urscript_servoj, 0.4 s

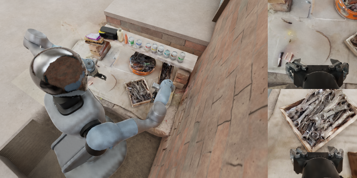R joints 9 83 -63 35 6 11 -66, 560 -4 23, -15 28 -95, 83 55 3, 87. L joints 32 5 33 -133 -137 0 -58, 270 381 151, 23 15 -96, 56 -83 0, 104. Camera 36 -417 1273, 31 41 -86, 79 -61 0
servoj([0.1491, 1.4503, -1.1068, 0.6024, 0.1122, 0.1936, -1.1437]) # right
rq_move(41) # right
servoj([0.5572, 0.0947, 0.5685, -2.3198, -2.3873, -0.0041, -1.0160]) # left
rq_move(0) # left

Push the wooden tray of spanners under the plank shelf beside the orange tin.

servoj([0.1485, 1.4515, -1.1121, 0.6052, 0.1165, 0.1888, -1.1388]) # right
rq_move(43) # right
servoj([0.5572, 0.0978, 0.5694, -2.3233, -2.3914, -0.0092, -1.0168]) # left
